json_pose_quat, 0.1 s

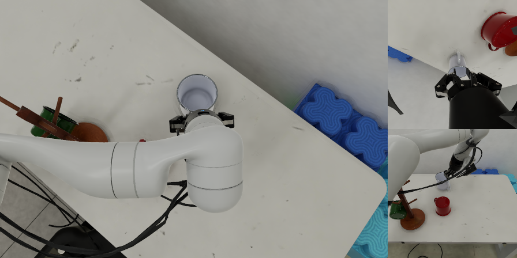R 651 -23 152, 22 39 -89, -87 49 0, 43. Camera 525 -193 885, 13 20 -97, 84 -55 0
{"arm": {"position": [0.651, -0.023, 0.152], "rotation": [0.198, -0.493, 0.839, 0.116], "gripper": 0.043}}

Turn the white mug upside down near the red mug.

{"arm": {"position": [0.654, -0.025, 0.149], "rotation": [0.209, -0.492, 0.836, 0.122], "gripper": 0.044}}
